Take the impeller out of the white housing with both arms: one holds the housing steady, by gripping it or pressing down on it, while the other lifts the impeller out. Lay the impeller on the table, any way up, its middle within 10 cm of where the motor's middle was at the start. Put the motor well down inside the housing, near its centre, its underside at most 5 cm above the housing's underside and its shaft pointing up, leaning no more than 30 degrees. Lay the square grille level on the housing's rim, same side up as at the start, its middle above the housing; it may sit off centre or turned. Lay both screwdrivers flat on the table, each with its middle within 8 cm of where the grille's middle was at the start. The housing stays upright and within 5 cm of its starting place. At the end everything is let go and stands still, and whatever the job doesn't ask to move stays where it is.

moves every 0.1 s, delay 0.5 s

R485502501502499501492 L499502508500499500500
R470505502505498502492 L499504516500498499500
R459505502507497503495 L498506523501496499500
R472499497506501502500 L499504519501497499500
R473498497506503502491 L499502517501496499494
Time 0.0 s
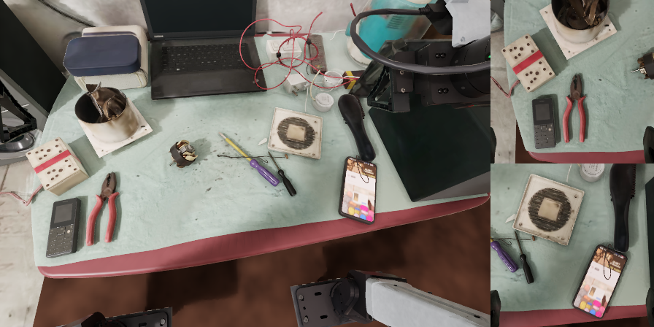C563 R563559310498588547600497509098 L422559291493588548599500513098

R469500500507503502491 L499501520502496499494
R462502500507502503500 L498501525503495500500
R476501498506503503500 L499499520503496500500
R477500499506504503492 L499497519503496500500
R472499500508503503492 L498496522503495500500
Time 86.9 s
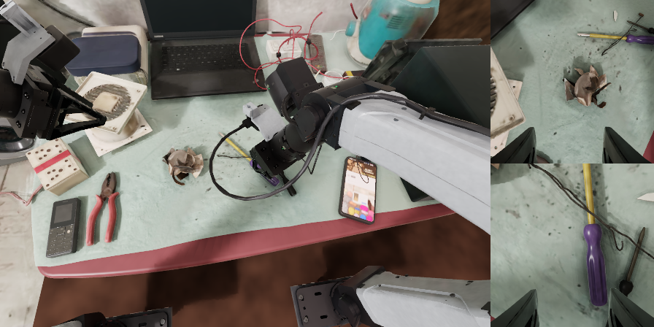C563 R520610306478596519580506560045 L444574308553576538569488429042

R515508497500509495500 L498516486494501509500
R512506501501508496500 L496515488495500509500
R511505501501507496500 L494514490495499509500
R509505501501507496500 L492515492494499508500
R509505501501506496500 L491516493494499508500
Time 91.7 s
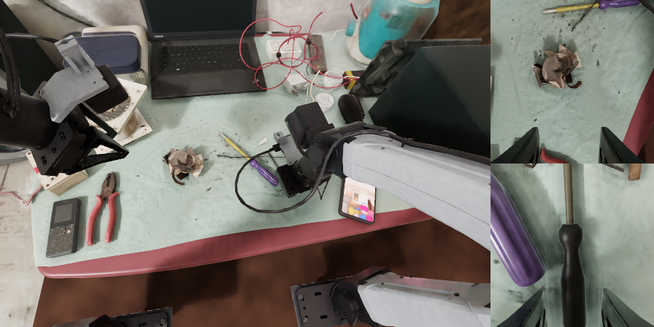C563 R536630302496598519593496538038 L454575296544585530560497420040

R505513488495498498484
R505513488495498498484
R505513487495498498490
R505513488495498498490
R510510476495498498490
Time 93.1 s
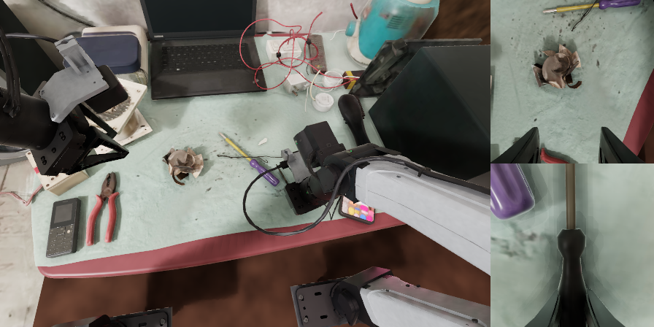C563 R541629289498599514593497538016 L453575296544585530560497420040

R506490524500488500490
R505493525500487501490
R506494530499486501490
R508494539499485502490
R503496527499487502490
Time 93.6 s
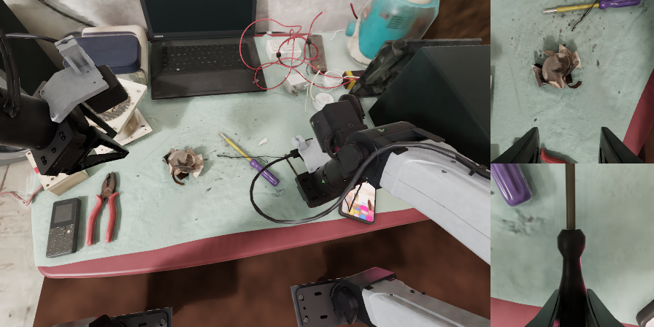C563 R545617297499599515591495541016 L453575296544585530560497420040

R503500526500487502490
R504502531500487502490
R508504539499486502490
R504503528499488502490
R503503528500487503490
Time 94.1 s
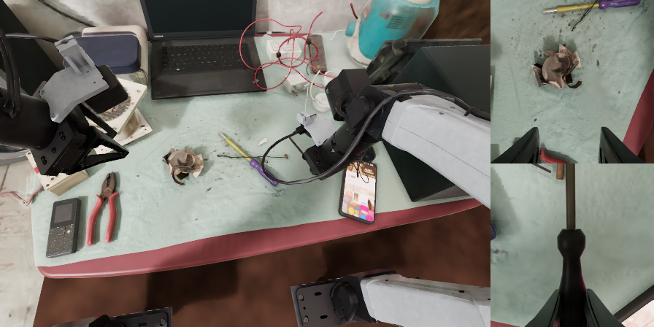C563 R549615309498599514587495550016 L453575296544585530560497420040

R504502532500487503490
R507504540500486503490
R504505527499489502490
R503511524499487503490
R503516527499485503490
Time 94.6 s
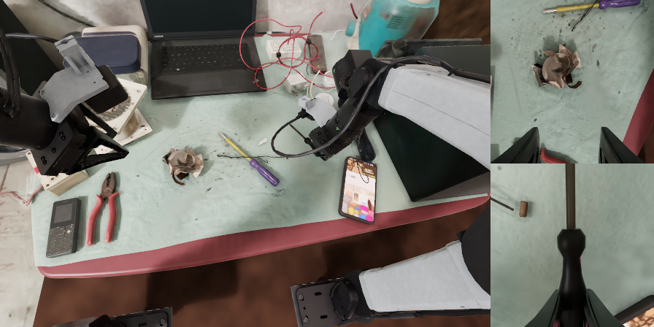C563 R553616321497599513581495559016 L453575296544585530560497420040

R503517525499486503490
R499526514499485502490
R496532507500483503490
R494532502499486503490
R494534493496490503490
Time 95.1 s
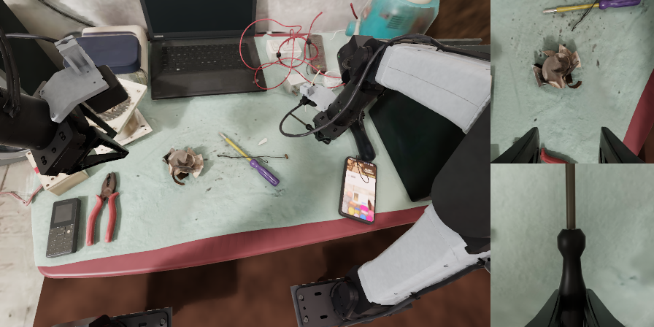C563 R558620336494599513573495569016 L453575296544585530560497420040

R494527489495494503524
R495519490496496503524
R495513491496497503517
R495512491496497503500
R495512491496497503500
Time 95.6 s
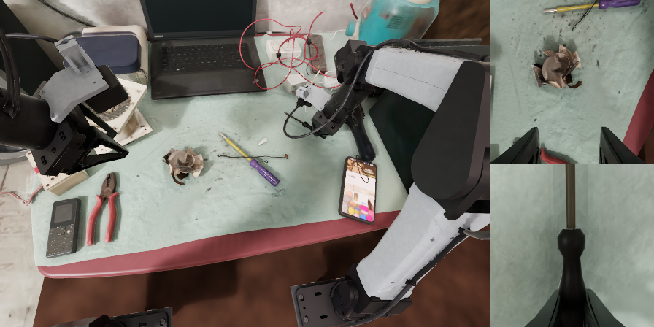C563 R558628341493599514563493577019 L453575296544585530560497420040

R495512491496497503500
R495512491496498503500 L513505505500504502500
R495512491496498503500 L526510510499508504500
R495512490496498503500 L536514513497510505500
R494497490496498503500 L538516513496510506493
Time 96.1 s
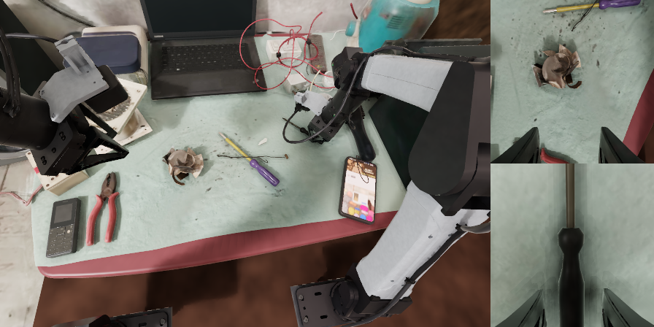C563 R558629341493599514562493578039 L453575296544585530560497420040

R493482489496497503500 L536513514497509507493
R493467492497498503500 L535509516499509507500
R493466504503498503500 L524501515502506505500
R484466498510499507500 L525499516503506505500
R475470484512500511500 L531499518502508505500
R467472471511500514500 L539502521502511505500
